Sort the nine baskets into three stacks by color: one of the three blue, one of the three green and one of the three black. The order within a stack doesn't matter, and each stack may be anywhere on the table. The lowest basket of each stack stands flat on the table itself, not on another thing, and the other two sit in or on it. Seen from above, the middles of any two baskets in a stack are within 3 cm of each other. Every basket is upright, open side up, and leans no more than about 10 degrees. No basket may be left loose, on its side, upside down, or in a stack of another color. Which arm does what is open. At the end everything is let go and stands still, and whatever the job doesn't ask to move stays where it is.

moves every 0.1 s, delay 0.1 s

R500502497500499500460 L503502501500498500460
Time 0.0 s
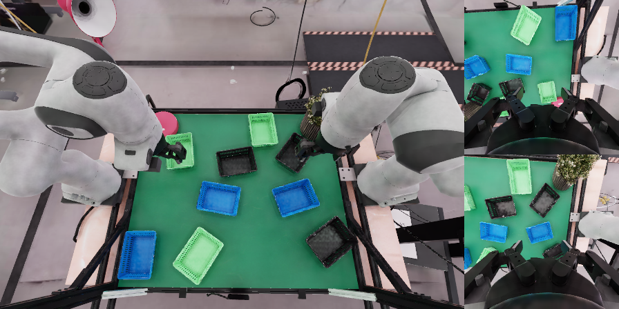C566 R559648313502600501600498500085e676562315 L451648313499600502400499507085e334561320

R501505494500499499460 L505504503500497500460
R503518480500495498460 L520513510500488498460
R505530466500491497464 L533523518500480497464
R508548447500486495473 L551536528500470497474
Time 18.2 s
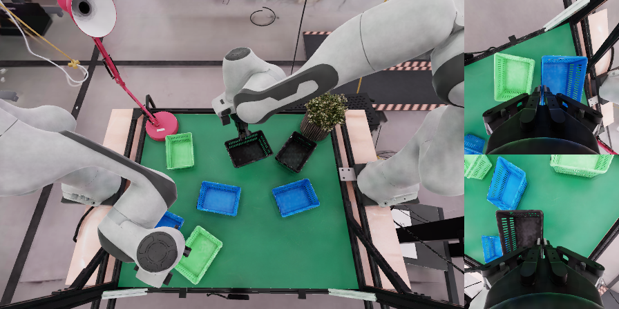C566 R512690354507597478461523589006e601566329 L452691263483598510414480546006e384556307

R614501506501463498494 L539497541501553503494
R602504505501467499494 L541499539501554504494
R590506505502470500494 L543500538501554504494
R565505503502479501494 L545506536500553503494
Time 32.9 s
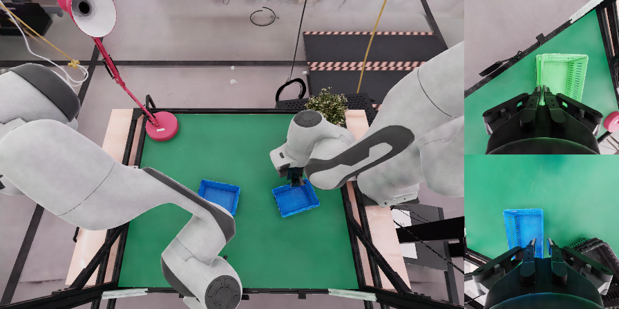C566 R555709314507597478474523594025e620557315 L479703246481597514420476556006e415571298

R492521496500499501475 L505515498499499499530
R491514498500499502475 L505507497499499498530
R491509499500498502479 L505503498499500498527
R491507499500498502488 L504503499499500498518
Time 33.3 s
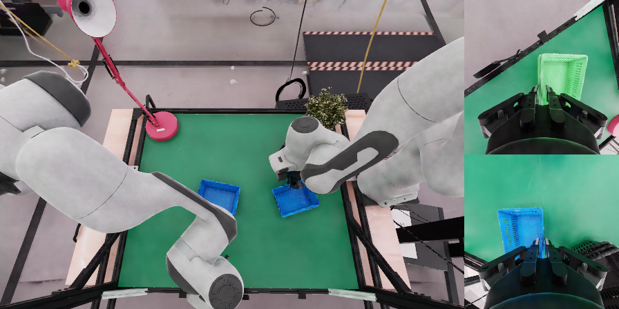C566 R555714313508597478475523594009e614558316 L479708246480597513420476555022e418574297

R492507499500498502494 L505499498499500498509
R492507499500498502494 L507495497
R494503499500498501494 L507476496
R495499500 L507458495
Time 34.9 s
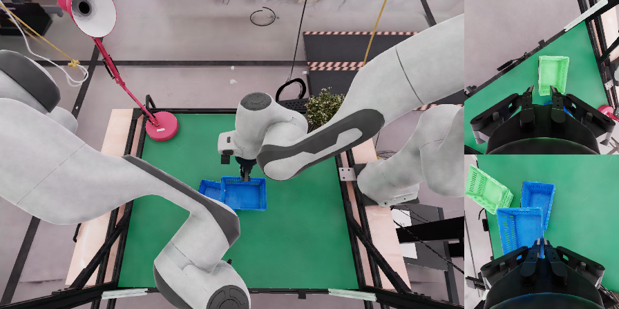C566 R505688313494597477506524597006e607562318 L482683244482597513419478555036e408566300

R446517507501513495494 L497499501
R465510507501509495494 L498498501
R483503507502506496494 L498498501
R494497507502503496494 L499498501
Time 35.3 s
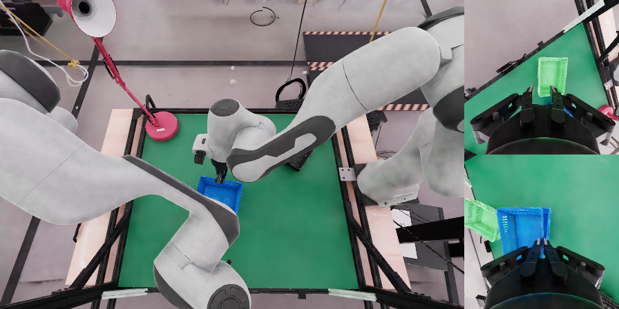C566 R488694313493597476518525595006e592570321 L482683244481597513420477556036e408566300

R500494508502502496494 L499498501
R503494508502502496494 L499498501
R504494508502502497494
R504495508502502497494
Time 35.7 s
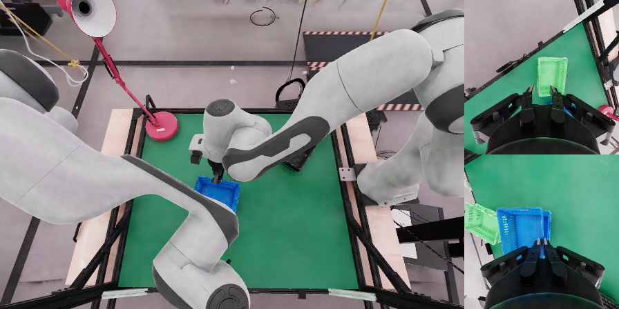C566 R487695313493597476519525595006e591571321 L482683244481597513420477556036e408566300

R504495506502501497494
R503496504
R502496501
R502497500
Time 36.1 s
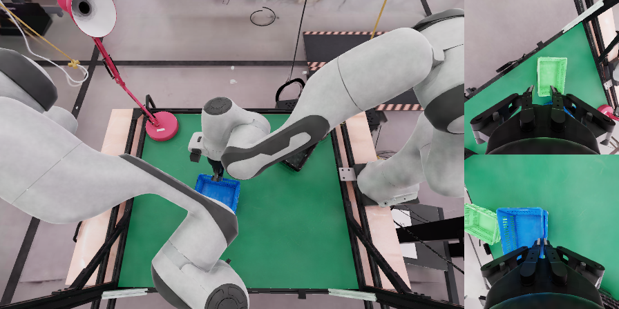C566 R487694315496597478521523595006e591571321 L481682244481597513420477556036e407566300

R502498499
R502499500
R502499500
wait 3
R502501500
hold
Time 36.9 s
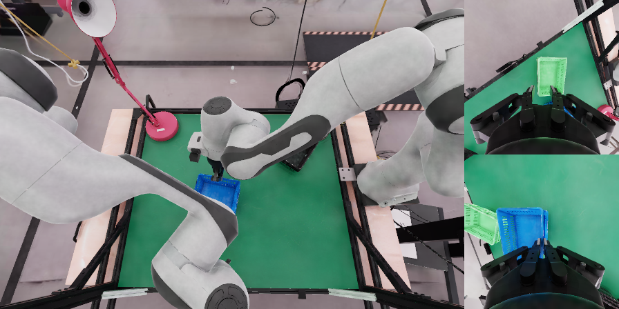C566 R487693315496597478521523595006e591571321 L481682244481597513420477556036e407566300

hold
hold
hold
hold
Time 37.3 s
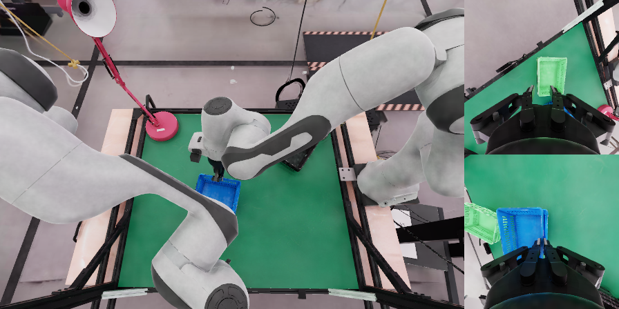C566 R488694315496597478521523595006e591571321 L481682244481597513420477556036e407566300

hold
R498504500
R498508500
R496518499
R494527499
R492535499
R491540499
R491536499
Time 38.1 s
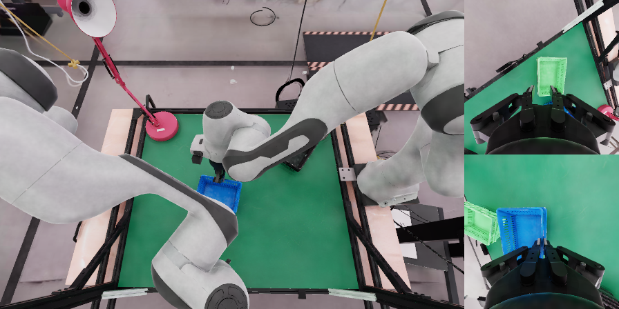C566 R489698315497597478522522595006e589573321 L481682244481597513420477556036e407566300

R491529499
R491519499500498502530
R490511498500498503530
R490507498499498503527
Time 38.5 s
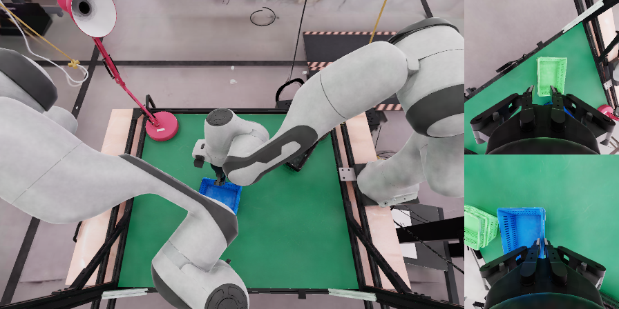C566 R489706315497598478522522595013e586575321 L481682244481597513420477556036e407566300

R490506498499498502518
R491502500499498502509
R492498502
R492478504
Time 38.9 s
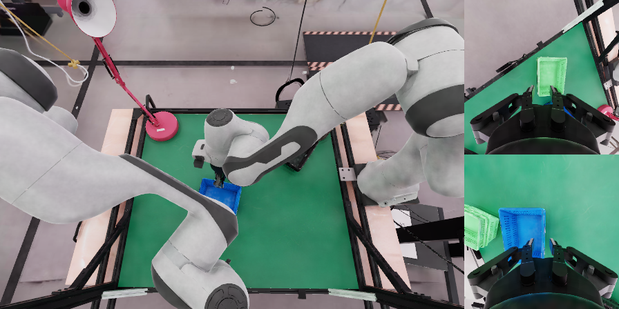C566 R489706315497598479521522595035e586575321 L481682244481597513420477556036e407566300

R494459506
R497441506
R501430505
R507442506499498499500
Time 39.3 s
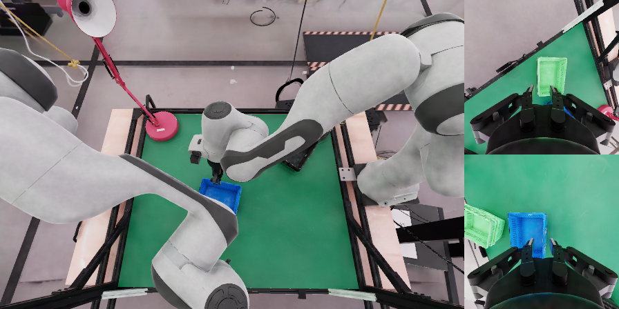C566 R486696316495597478520522595035e589573321 L481682244481597513420477556036e407566300

R511459506
R511480505
R509495504
R508503502
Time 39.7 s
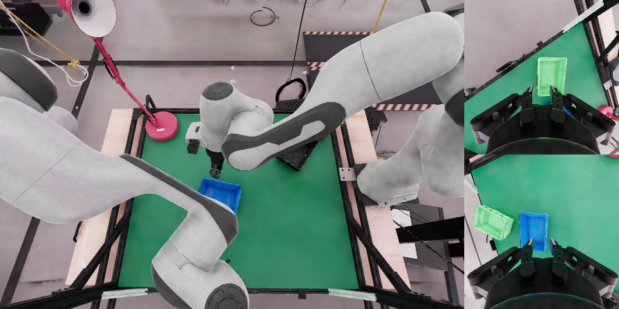C566 R487682317494597478519523596035e596567320 L481682244481597513420477556036e407566300

R506504502
R505502502
R503501502
R503500502
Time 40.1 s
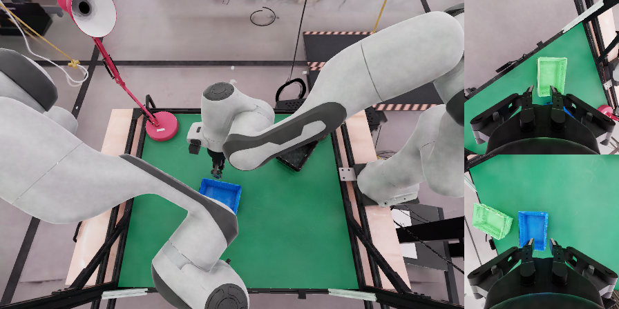C566 R488683317495597478519523596035e597567320 L481683244481597513420477556036e407566300

hold
hold
hold
R500499498
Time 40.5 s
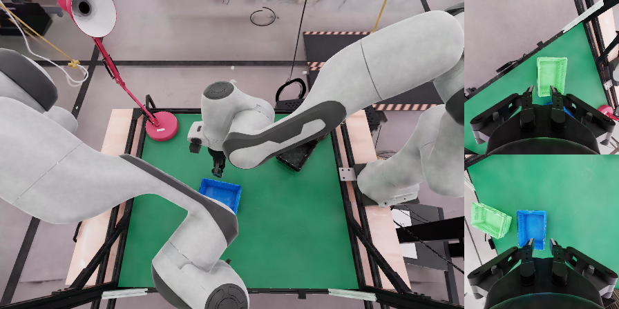C566 R489683318496597478519523595035e597567321 L481683244481597513420477556036e407566300

R499499498
hold
hold
hold
hold
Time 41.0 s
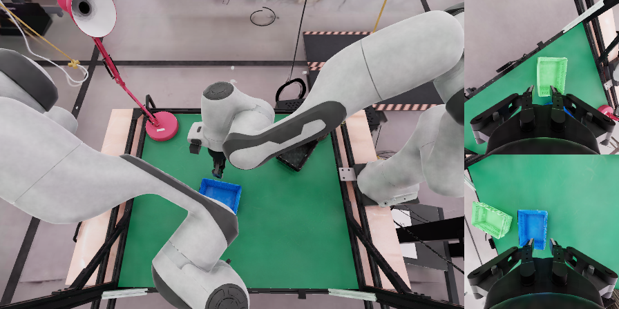C566 R489683317496597477519523595035e597567321 L481683244481597513420477556036e408566300

hold
hold
hold
hold
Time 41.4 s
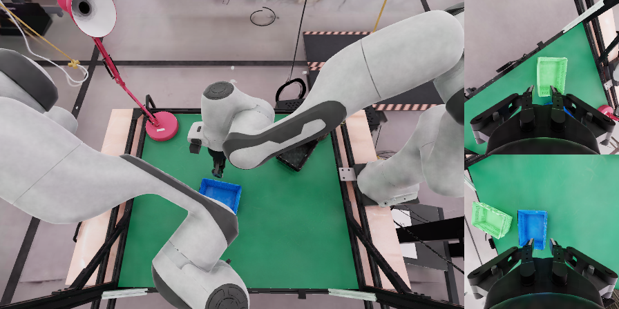C566 R489683317496597477519523595035e597567321 L481683244481597513420477556036e408566300

hold
hold
hold
hold
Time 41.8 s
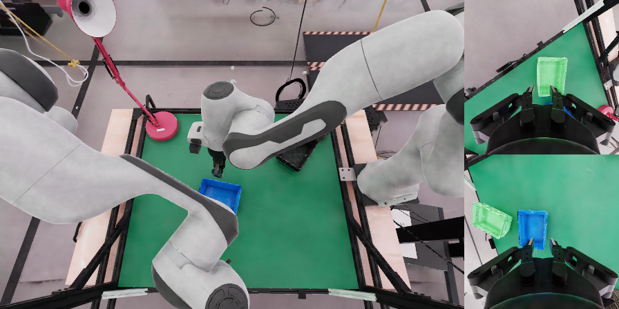C566 R489683317496597477519523596035e597567321 L481683244481597513420477556036e408566300

hold
hold
hold
hold
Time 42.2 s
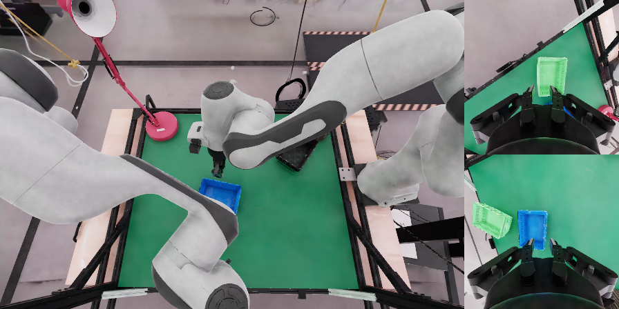C566 R489683317496597477519523596035e597567321 L481683244481597513420477556036e408566300

done
